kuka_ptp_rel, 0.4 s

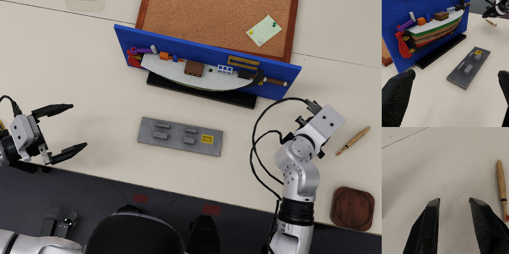R joints -34 -32 -1 6 63 44 -55, 381 -294 65, 67 -45 -59, -56 -83 0, 30. L joints -9 102 -56 -2 -92 -49 -52, 247 216 161, 58 -79 -20, -81 -59 -1, 81. Camera 82 -54 940, 26 5 -96, 20 -98 0

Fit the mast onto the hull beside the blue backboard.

R: PTP_REL {A1 0.01, A2 -6.32, A3 -3.32, A4 10.15, A5 1.43, A6 2.72, A7 7.20}
R: GRIP(30.2)
L: PTP_REL {A1 -0.20, A2 -0.11, A3 -0.02, A4 -0.01, A5 0.18, A6 0.15, A7 0.16}
L: GRIP(81.7)
